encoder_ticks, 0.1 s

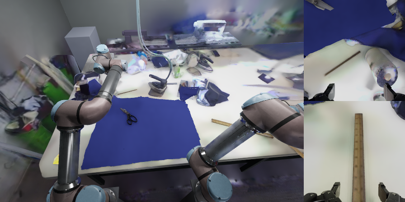R joints 18 -58 86 -96 -71 40, 381 -780 71, 20 43 -88, 91 -42 -1, 70. L joints 79 -43 40 -104 -89 10, 886 277 246, 29 -4 -96, 34 94 6, 87. Camera -103 14 969, 67 -4 -74, -8 -100 -2
2253,1388,3032,952,1239,2502,70,2952,1562,2508,864,1037,2164,87

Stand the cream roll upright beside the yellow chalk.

2253,1388,3032,952,1239,2502,70,2994,1633,2434,832,1058,1999,88
